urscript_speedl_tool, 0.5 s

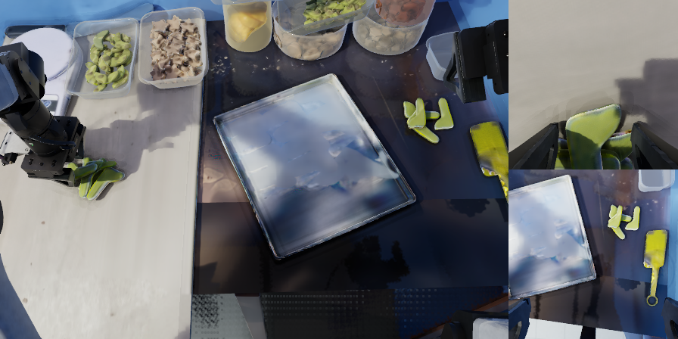R 243 386 315, -9 89 45, 99 3 14, 90. L -354 669 362, 1 100 -1, 10 1 99, 50. Camera 688, -4 88 46, 100 5 0

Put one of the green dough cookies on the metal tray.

speedl(in_tool([0.000, 0.000, 0.000, 0.00, 0.00, 0.00]), a=5) # right
rq_move(0) # right
speedl(in_tool([0.000, 0.000, 0.000, 0.00, 0.00, 0.00]), a=5) # left
rq_move(114) # left
